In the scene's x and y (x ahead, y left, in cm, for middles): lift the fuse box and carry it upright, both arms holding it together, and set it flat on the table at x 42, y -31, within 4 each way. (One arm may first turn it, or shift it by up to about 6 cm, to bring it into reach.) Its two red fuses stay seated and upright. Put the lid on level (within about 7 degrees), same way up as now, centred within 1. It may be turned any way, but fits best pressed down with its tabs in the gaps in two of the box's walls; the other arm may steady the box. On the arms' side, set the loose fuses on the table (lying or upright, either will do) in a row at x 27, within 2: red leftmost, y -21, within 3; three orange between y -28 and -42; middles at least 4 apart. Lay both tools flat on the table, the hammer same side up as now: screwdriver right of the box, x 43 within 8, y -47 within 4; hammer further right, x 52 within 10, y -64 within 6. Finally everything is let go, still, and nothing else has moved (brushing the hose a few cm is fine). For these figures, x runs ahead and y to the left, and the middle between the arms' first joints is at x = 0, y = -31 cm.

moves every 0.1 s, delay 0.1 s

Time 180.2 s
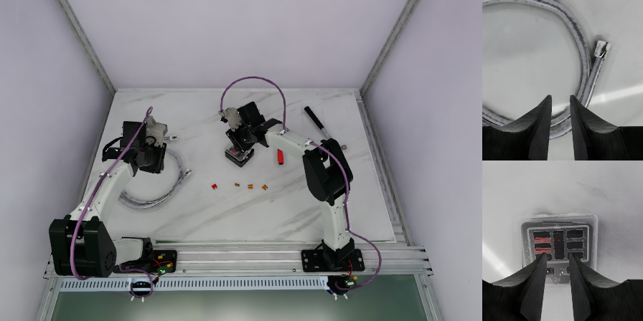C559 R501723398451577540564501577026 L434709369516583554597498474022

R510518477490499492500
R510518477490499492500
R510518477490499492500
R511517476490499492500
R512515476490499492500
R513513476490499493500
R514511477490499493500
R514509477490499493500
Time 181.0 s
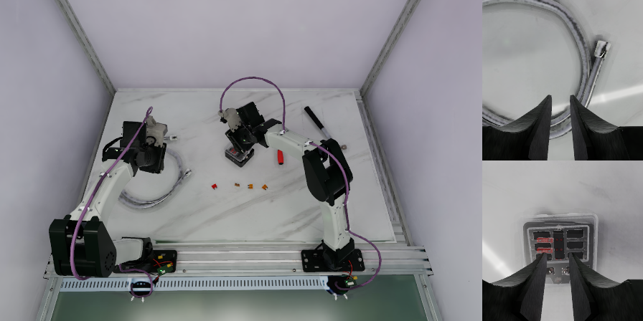C559 R501723398451578540564501577026 L434709369516583554597498474022

R515507477491500493500
R514507478491500493500
R514507479491500493500
R513507480492500494500
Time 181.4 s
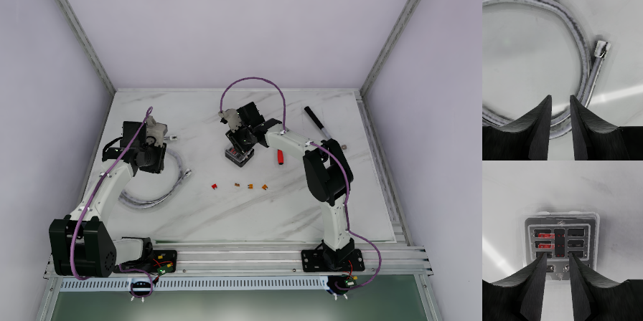C559 R501723397452579538564502577026 L434709369516583554597498474022

R512507482492500494500
R512507482493500494500
R512507482493500494500
R512507482493500494500
R512507482493500494500
R512507482493500494500
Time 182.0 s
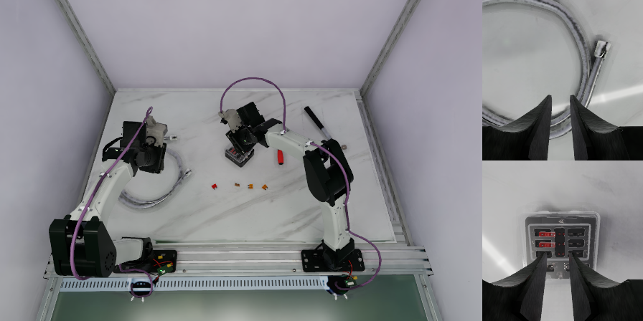C559 R502723396452579538564502577026 L434709369516583554597498474022

R511507483493500494500
R510507487494500495500
R508506491495500496500
R506506493497500497500
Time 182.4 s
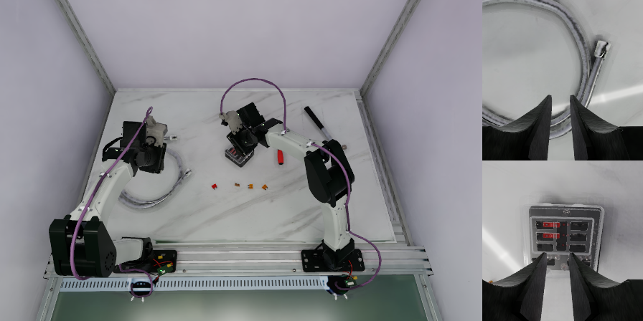C559 R503723393454582535563503577026 L434709369516583554597498474022

R506506494497500497500
R505506494497500497500
R505506494497500497500
R507505496497501497500
R509505497497501497500
R510505498497502497500
R512505499497502497500
R512506499497502497500
R511506498497502497500
R510505498497501497500
R510505498497501497500
R509506497497501497500
R509506498497501497500
R510505498497501497500
R510505498497501497500
R511505499497502497500
R513505500497502497500
R515506501497503497500
R516505503497503497500
R516505503497503497500
R515506503497503498500
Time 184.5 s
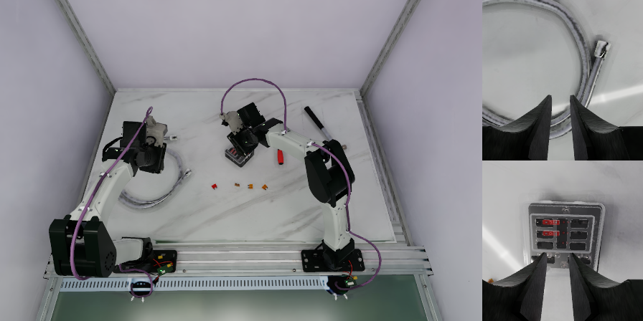C559 R503723393454582534564503577026 L434709369516583554597498474022

R514505503498503497500
R513505502498503497500
R513505502498503497500
R513505502498503497500
R513505502498503497500
R512505502498503497500
R512505502498503497500
R512505502498503498500
R512505502498503498500
R512505502498503498500
R507499503500502499500
R502492505502501500500
R499490507504501502500
R496487510506501503500
R494488514508501504500
R492488518509501504500
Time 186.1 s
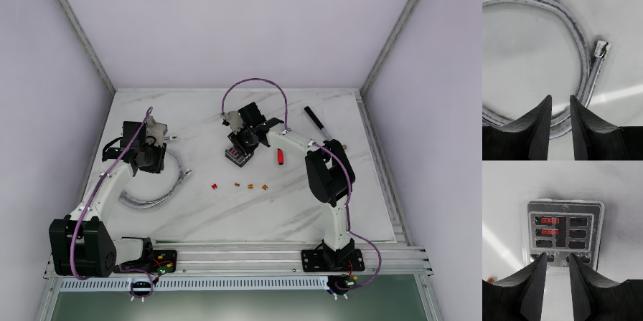C559 R504723393454582534564504577026 L434709369516583554597498474022

R492492518508501504500
R493497517507501503500
R494501516506501502500
R495505516505501502500
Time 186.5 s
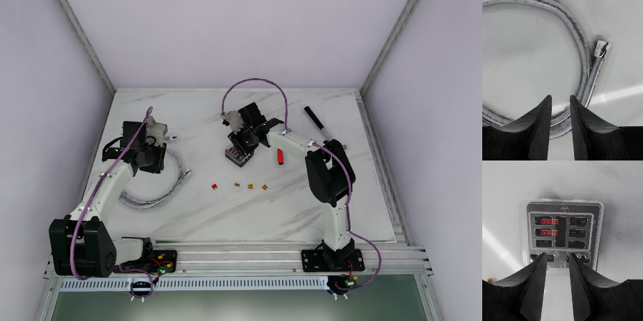C559 R504723393454582535564504577026 L434709369516583554597498474022

R498508515503502501500
R500510514502502501500
R502512513
R504513514501502500500
R505514513501503499500
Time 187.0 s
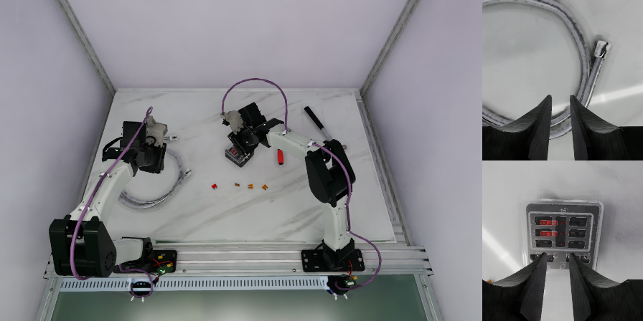C559 R504723394453581535564503577026 L434709369516583554597498474022

R506514513
R507514514500503499500
R509514515500503499500
R509514515500503499500
R508514514500503499500
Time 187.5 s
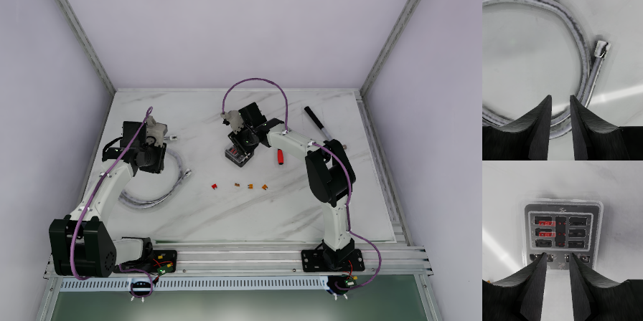C559 R504723394453581535564504577026 L434709369516583554597498474022

R507514513501503499500
R506514513501503499500
R506514513501503499500
R506514513501503499500
R506514512501503499500
R506514512501503499500
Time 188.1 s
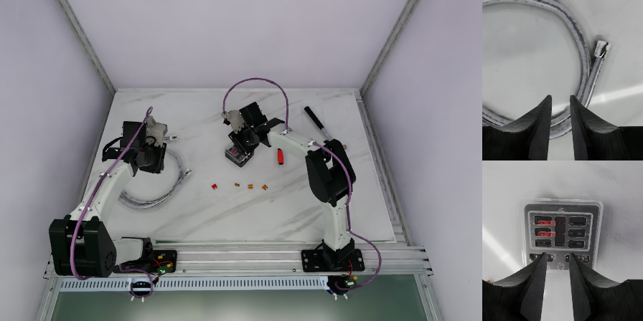C559 R504723395453581535564504577026 L434709369516583554597498474022

R506514511500503498500
R506514507499502498500
R505514506499502498500
R505514506499502498500
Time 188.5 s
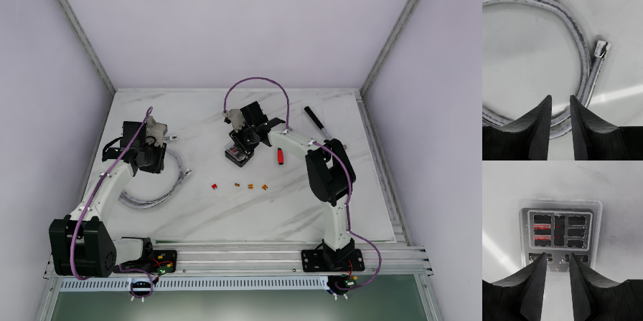C559 R504723396452580537565504576026 L434709369516583554597498474022

R505513504499501497500
R505511501498501497500
R505510499498501497500
R505509497497501496500
R505508495497500496500
R505506493496500496500
R506505492496500496500
R507504490495500495500
R507504490496500495500
R508504491496500495500
R507503492496500496500
R507503492496500496500
R507504491496500496500
R507503492496500496500
R507503492496500496500
R507504491496500496500
R507502491496500496500
R507501491496500496500
R508499491496500496500
R508498491497500496500
R507497491497500496500
R507498492497500496500
R506498493497500497500
R505498493498500497500
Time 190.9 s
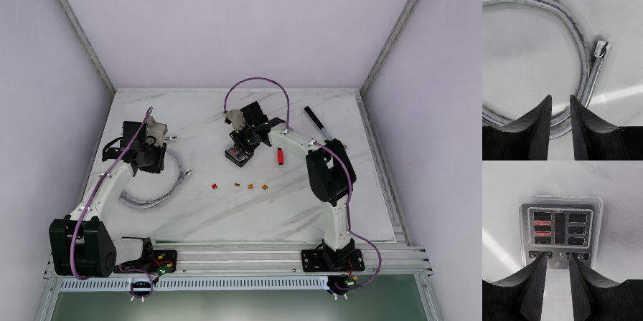C559 R505723395453581536565504576026 L434709369516583554597498474022

R505498493498500497500
R505498494498500497500
R505498494498500497500
R505498494498500497500
R503491495499500499500
R502485497501500501500
R501476498503500502500
R501466499505500503500
R500461501507500504500
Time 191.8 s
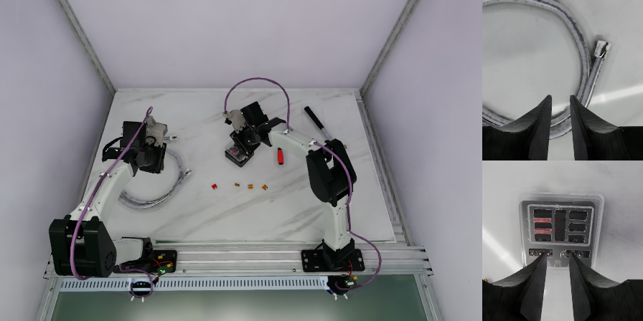C559 R506723394454582535565504576026 L434709369516583554597498474022

R497455505509500505500
R488457515511500507500
R480462524511500507500
R472466532512500507500
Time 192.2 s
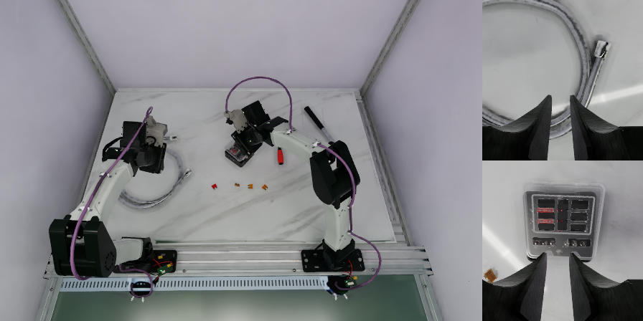C559 R507721393455582535565504576026 L434709369516583554597498474022

R465468539512500507500
R464476537511500506500
R466483532509500505500
R468482529509500505500
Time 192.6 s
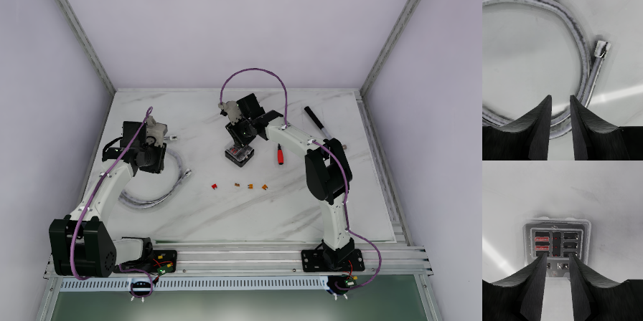C559 R500717401452579539565502576026 L434709369516583554597498474022

R468479529509500506500
R469480529509499506500
R471484527508499505500
R477494521506500503500
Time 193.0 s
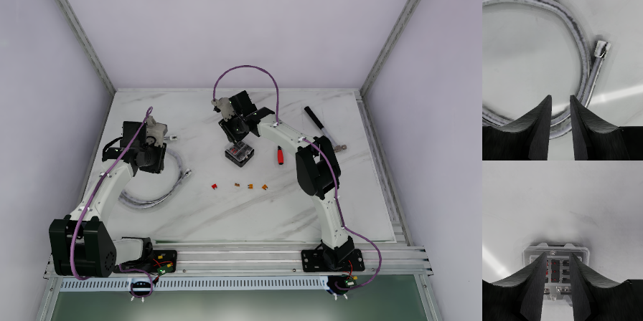C559 R494718406451577541565501576026 L434709369516583554597498474022

R483500515504500502500
R487498510503500502500
R488494510504500503500
R488489511505499503500
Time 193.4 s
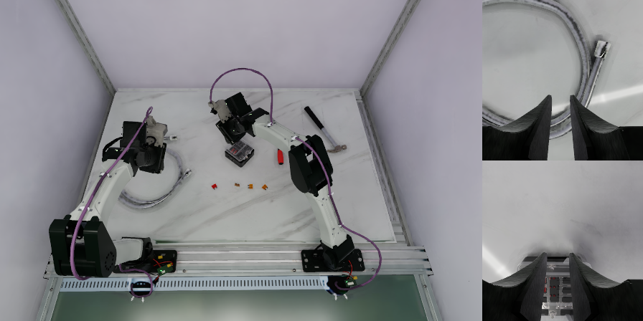C559 R492724408453579539565501576026 L434709369516583554597498474022

R487484513506499504500
R488485511506499504500
R489487510505499503500
R490488508505499503500
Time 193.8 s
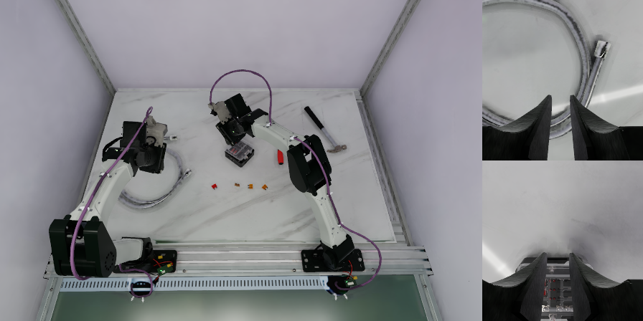C559 R492726408454580538565502576026 L434709369516583554597498474022

R491491507504499503500
R492493505504499502500
R492494505504499502500
R492494505504499502500
R492494505504499502500
R492492506504499502500
R492492506504499502500
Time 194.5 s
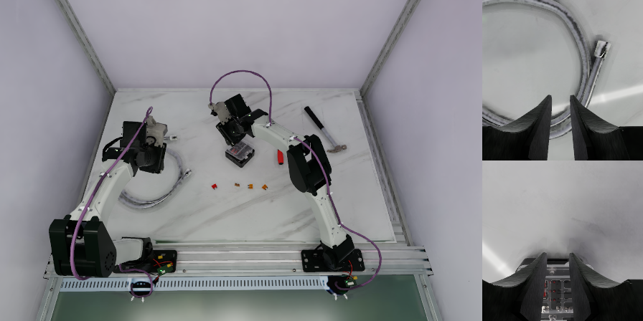C559 R493726407454580538565502576026 L434709369516583554597498474022

R492492506504499503500
R492492506504499503500
R492492506504499503500
R492492506504499503500
R492492506504499503500
R492492506504499502500
R493493506503499502500
R494494505503500502500
R496494506503500502500
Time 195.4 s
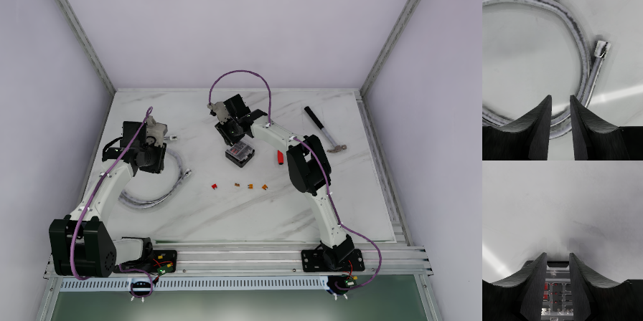C559 R492726407454580538565501576026 L434709369516583554597498474022

R496493506503500502500
R497494505
R497495504
R497495504
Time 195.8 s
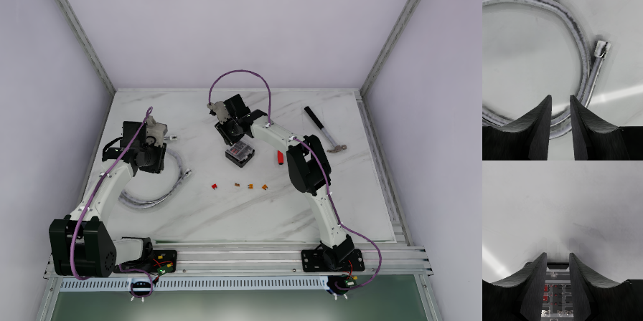C559 R491726408453579539565501576026 L434709369516583554597498474022

R498495504
R498495504
R498495504
R498495504
R498495504
R498495504
R498495503
R498496503
R498496503
R499496502
R499496502
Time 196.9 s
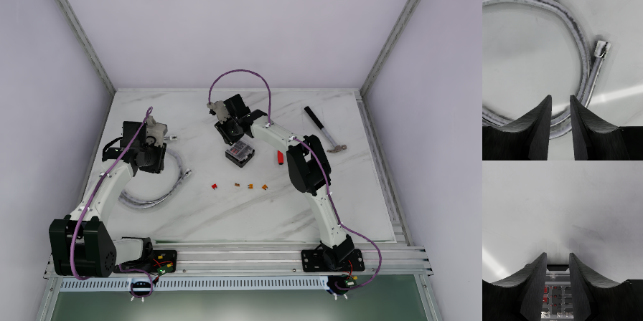C559 R491725408453579540565501576026 L434709369516583554597498474022

R501499500499500499500
R502501498
R503503496498500498500
R504503495497500498500
R505504494497500497500
R506506492496500497500
R507506491495500496500
R507506491495500496500
R507506491495500496500
R506505492496500497500
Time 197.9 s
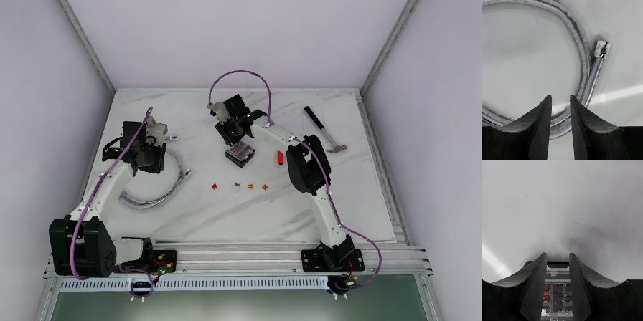C559 R492726407454580538565501576026 L434709369516583554597498474022

R505504494497500497500
R504503494497500498500
R504503495497500498500
R504504495497500498500
R504503495497500498500
R504503495497500498500
R504503495497500498500
R504503495497500498500
R504503495497500498500
R504503495497500498500
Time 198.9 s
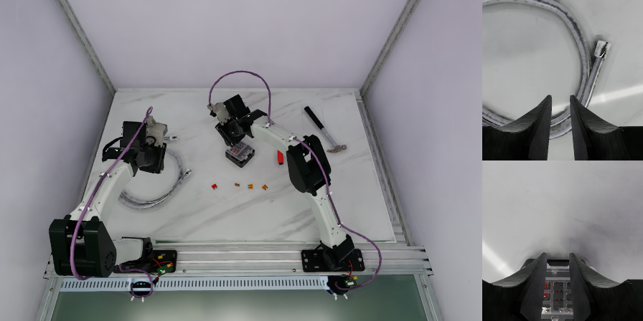C559 R492727407454581537565502576026 L434709369516583554597498474022

R503503496
R502502497
hold
hold
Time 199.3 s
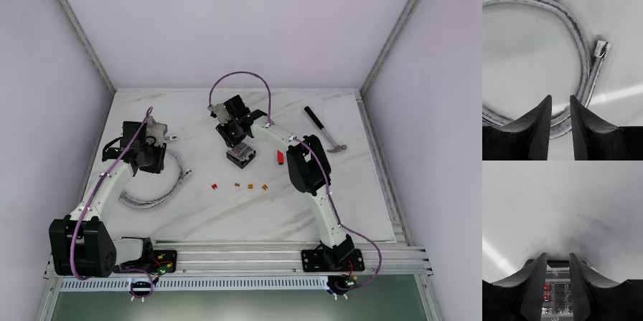C559 R493727406455582536565502576026 L434709369516583554597498474022

hold
hold
R497494505503500502500
R493487510506500504500
R491472513509500507500
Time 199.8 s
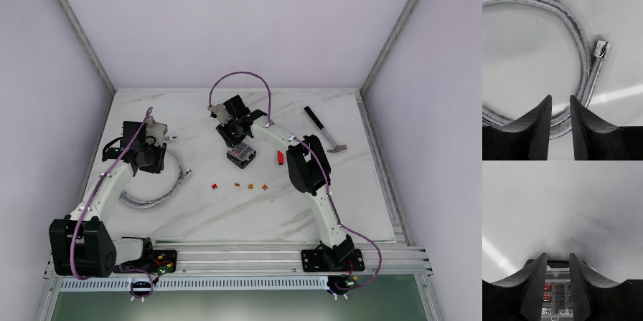C559 R493727405456582536565502576026 L434709369516583554597498474022

R488457517513500509500
R489446516515500510500
R490436514516500511500
R498435507515500511500
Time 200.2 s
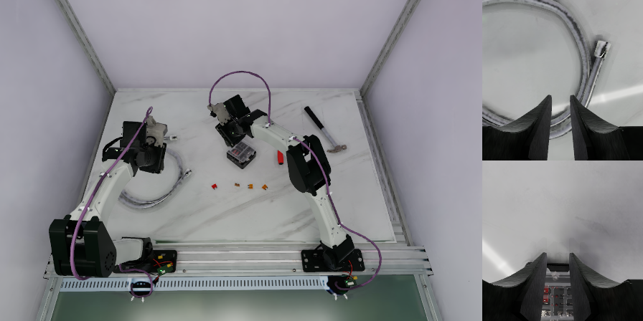C559 R492726407454581537565502576026 L434709369516583554597498474022

R505438501514501510500
R512451493512501508500
R517464491509501507500
R519473490508502506500
